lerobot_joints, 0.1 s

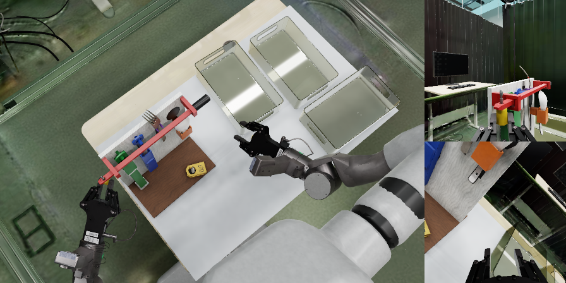R joints -12 72 -58 -113 10 -1 -50, 339 -264 149, 93 18 -31, 34 -71 62, 35. L joints 4 34 28 -87 -43 -38 -38, 415 95 281, 55 -76 35, -81 -58 1, 15. Camera 109 34 1206, 23 -20 -95, -64 -77 0
{"right_j1.pos": -11.8, "right_j2.pos": 72.4, "right_j3.pos": -58.0, "right_j4.pos": -113.4, "right_j5.pos": 10.2, "right_j6.pos": -1.1, "right_j7.pos": -50.4, "right_grip.pos": 50, "left_j1.pos": 3.9, "left_j2.pos": 34.4, "left_j3.pos": 28.4, "left_j4.pos": -87.1, "left_j5.pos": -42.9, "left_j6.pos": -38.2, "left_j7.pos": -37.5, "left_grip.pos": 22}

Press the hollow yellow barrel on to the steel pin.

{"right_j1.pos": -14.0, "right_j2.pos": 70.9, "right_j3.pos": -56.3, "right_j4.pos": -110.3, "right_j5.pos": 15.2, "right_j6.pos": -5.0, "right_j7.pos": -48.1, "right_grip.pos": 51, "left_j1.pos": 3.9, "left_j2.pos": 34.4, "left_j3.pos": 28.4, "left_j4.pos": -87.1, "left_j5.pos": -42.9, "left_j6.pos": -38.2, "left_j7.pos": -37.5, "left_grip.pos": 0}
